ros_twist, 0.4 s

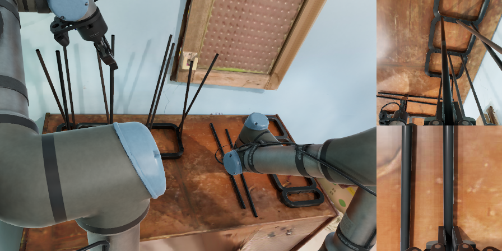R 489 -306 18, -1 0 -100, -3 100 0, 11. L 618 184 432, 8 -42 -91, 98 18 0, 12. Camera -110 198 920, 67 -28 -69, -20 -96 20

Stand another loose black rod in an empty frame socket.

right_twist: {linear: {x: -0.006, y: -0.001, z: 0.058}, angular: {x: 0.02, y: -0.07, z: 0.04}}
right_gripper: {position: 0.000}
left_twist: {linear: {x: 0.001, y: 0.000, z: -0.003}, angular: {x: -0.02, y: 0.00, z: -0.01}}
left_gripper: {position: 0.046}
